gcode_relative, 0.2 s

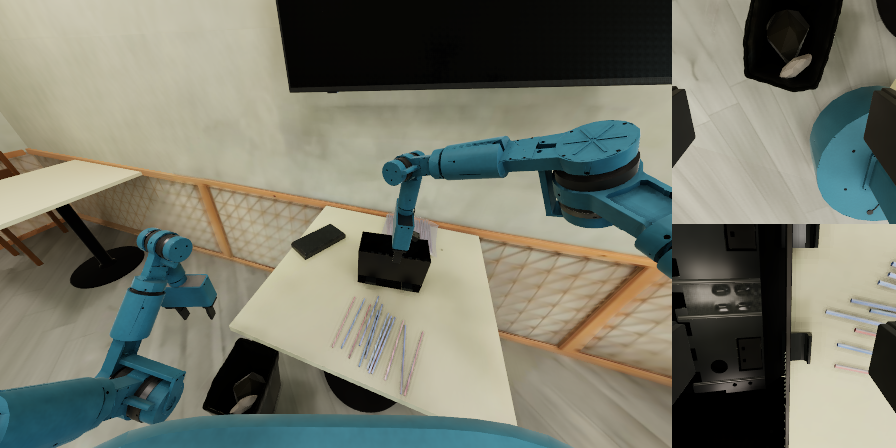R 609 -191 187, 4 -1 -100, -98 21 -4, 72. L 466 424 52, 1 0 -100, 2 -100 0, 72. Base. Camera 57 0 683, 82 1 -58, 1 -100 0

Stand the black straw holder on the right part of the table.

T1 G91 G1 X0.4 Y0.4 Z-8.9 A0.1 B0.0 C-1.1 S65.1
